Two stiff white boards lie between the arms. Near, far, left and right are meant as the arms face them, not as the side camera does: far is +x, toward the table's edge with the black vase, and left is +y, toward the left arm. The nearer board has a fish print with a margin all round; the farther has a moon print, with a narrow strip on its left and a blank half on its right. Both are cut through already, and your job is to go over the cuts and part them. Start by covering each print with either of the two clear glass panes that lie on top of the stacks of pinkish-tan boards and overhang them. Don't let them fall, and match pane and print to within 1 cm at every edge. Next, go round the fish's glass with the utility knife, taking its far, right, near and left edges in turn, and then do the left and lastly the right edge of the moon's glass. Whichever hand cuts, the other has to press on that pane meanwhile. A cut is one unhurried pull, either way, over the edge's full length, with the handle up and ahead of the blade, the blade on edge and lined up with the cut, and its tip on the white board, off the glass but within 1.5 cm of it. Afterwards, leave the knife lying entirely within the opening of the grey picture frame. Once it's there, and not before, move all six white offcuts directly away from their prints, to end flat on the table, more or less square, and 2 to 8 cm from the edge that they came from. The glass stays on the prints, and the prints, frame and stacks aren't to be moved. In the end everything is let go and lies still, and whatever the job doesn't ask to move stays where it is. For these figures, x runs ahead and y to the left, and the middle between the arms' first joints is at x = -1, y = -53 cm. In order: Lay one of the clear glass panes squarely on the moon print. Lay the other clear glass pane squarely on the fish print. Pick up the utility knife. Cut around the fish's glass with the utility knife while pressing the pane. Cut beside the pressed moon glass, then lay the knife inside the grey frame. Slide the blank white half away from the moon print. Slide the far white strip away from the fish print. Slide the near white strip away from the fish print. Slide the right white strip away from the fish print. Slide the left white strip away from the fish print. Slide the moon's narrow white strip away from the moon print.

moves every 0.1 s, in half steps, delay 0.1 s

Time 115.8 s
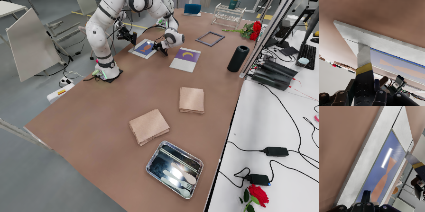C553 R482687572423549540441421482000e462566508 L439674577564543436553536577033e474564661

R496534506 L547508562503500507490
R496534506 L550506563503500507490
R496534506 L551506563503498507490
R496534506 L552506565503498507490
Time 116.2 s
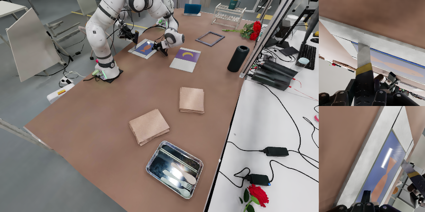C553 R482687572423549540441421482000e462566508 L443674584563542435554537576033e476560662

R496534506 L552506565505498507490
R496534506 L552506565505498507490
R496534506 L552506565506496508490
R496534506 L553506566504496509490
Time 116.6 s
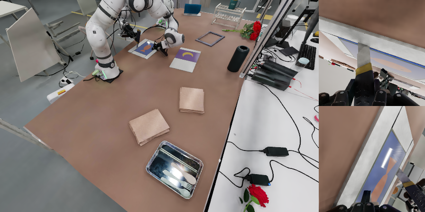C553 R482687572423549540441421482000e462566508 L447674590563541434555536575033e478556664

R496534506 L553506566506496508490
R496534506 L554506568506494508490
R496534506 L555506570506494508490
R496534506 L556506569506494508490
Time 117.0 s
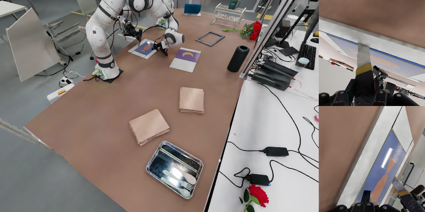C553 R482687572423549540441421482000e462566508 L451674596562541434555537575033e479553666

R496534506 L557504571506494508490
R496534506 L559504570506492508490
R496534506 L560504572506492508490
R496534506 L560504572506492508490
